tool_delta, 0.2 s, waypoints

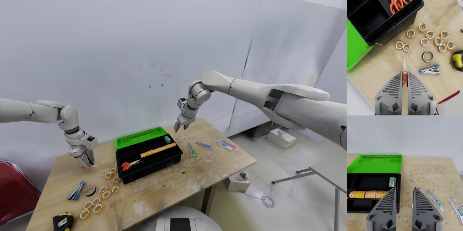R 39 482 657, -20 89 41, 89 0 45, 57. L -475 599 484, 1 100 0, -16 0 -99, 15. Base. Camera 672, 0 50 87, 100 1 0

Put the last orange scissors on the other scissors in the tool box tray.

R500500500500500500502 L499500499500500500496 B500500500
